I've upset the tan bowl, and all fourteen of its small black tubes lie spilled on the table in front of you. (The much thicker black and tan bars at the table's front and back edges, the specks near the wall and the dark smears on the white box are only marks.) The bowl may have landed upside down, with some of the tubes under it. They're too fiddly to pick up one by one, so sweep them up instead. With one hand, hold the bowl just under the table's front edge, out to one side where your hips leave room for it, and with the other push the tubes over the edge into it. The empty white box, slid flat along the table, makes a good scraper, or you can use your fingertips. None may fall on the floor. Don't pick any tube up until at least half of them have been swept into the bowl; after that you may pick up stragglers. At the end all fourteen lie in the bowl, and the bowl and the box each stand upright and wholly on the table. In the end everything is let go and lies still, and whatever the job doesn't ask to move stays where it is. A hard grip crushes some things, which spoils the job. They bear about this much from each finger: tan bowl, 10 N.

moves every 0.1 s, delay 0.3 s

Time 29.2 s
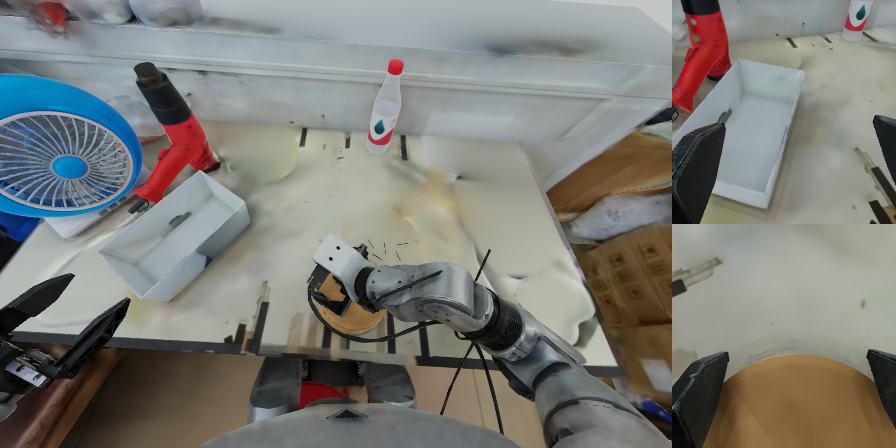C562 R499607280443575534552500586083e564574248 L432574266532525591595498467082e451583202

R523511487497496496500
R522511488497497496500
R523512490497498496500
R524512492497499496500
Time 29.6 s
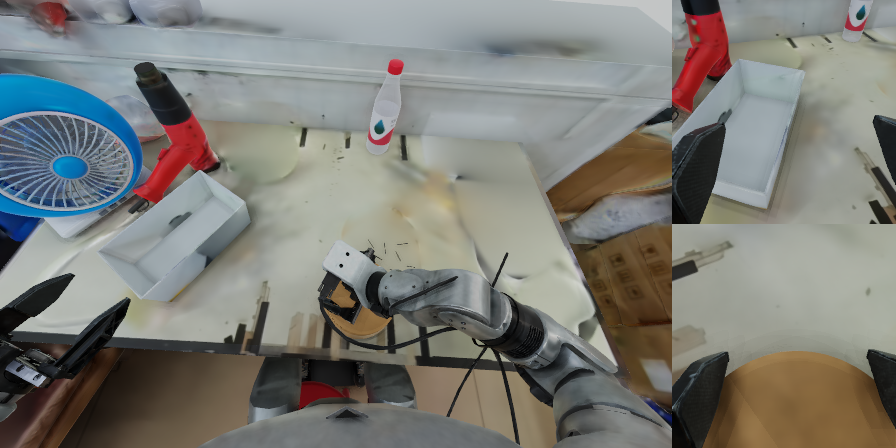C562 R503607278441574531547501588083e569571246 L432574266532525591595498467082e451583202

R526512492497499495500
R527512492497499495500
R528512493497499495500
R528512493497499495500
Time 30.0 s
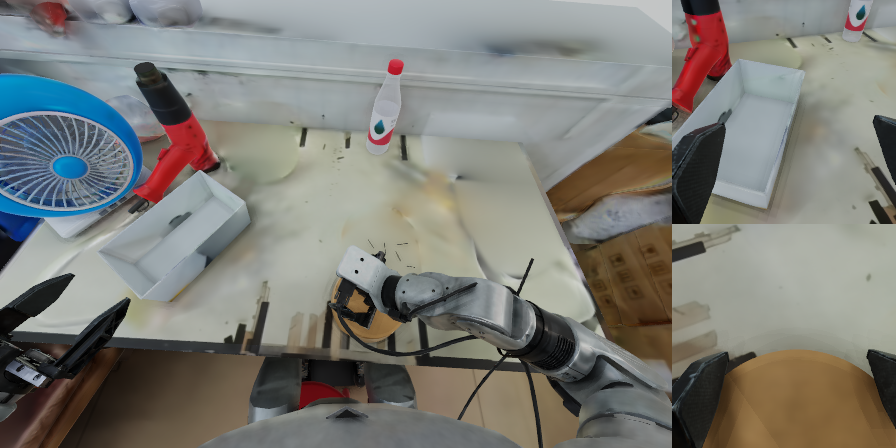C562 R508607276439574529543501590083e574567243 L432574266532525591595498467082e451583202

R529512494497500494500
R526512495497501494500
R526512496497501494500
R528513497497501494500
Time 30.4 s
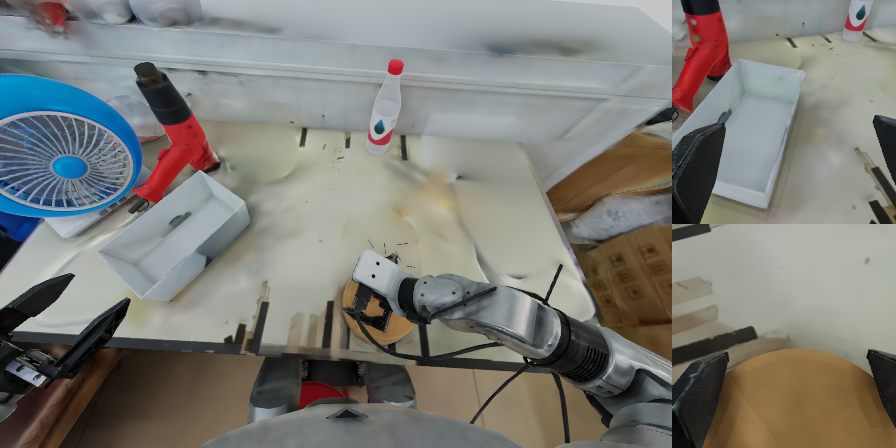C562 R513607274437573526539501592083e579563240 L432574266532525591595498467082e451583202

R530512497498502495500
R531512497498502494500
R532512497498502494500
R533513497497502493500
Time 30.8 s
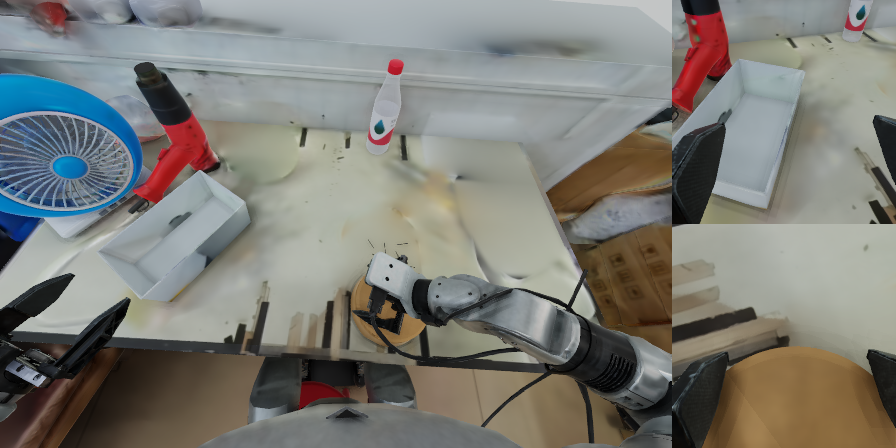C562 R517606273436573525537502593083e582559237 L432574266532525591595498467082e451583202

R533513498498502493500
R530513498497502493500
R531513498497503493500
R533514498497503493500
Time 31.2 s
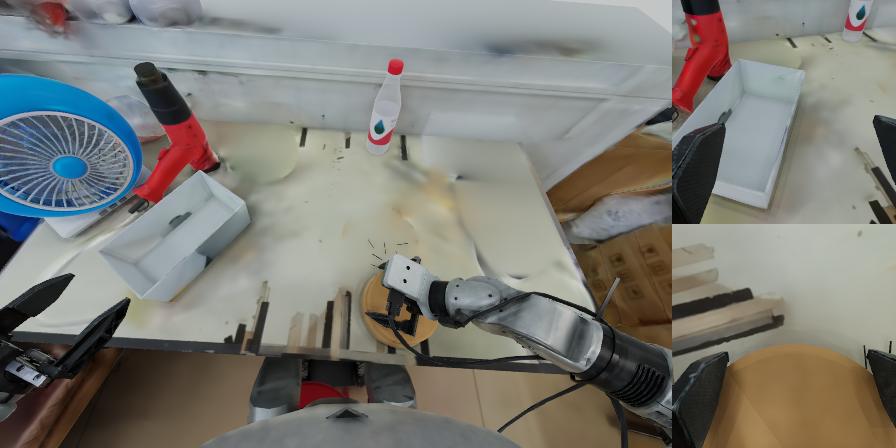C562 R523606273435572524536502593083e584555234 L432574266532525591595498467082e451583202

R535514497498503493500
R536514497498503492500
R537514497497503491500
R537514497497503491500
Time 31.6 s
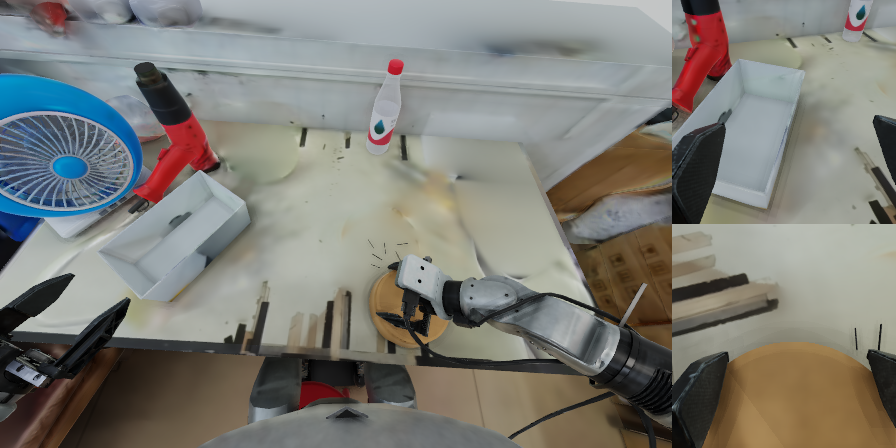C562 R527606273434571523535502594083e585551232 L432574266532525591595498467082e451583202

R537514497497504492500
R534514497497504492500
R534514498496505491500
R536515498496507491500
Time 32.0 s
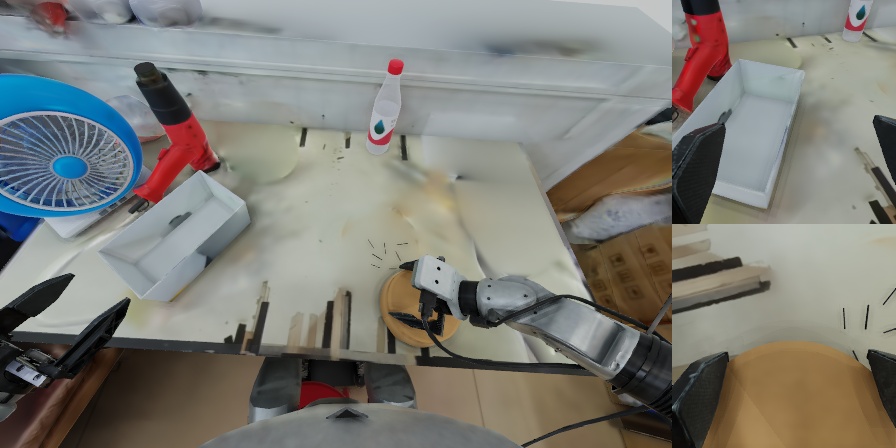C562 R533606273434571524535501594083e586548230 L432574266532525591595498467082e451583202

R538515499496509492500
R539514499496510492500
R534514499496508491500
R535514499496511491500
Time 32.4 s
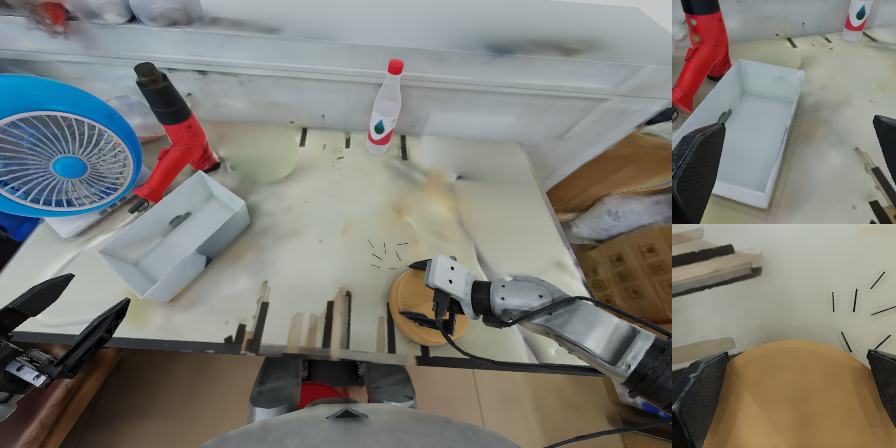C562 R538606273434571526537501593083e586546229 L432574266532525591595498467082e451583202

R536515499495513491500
R539514500495516491500
R540515500495516492500
R536515498495513492500
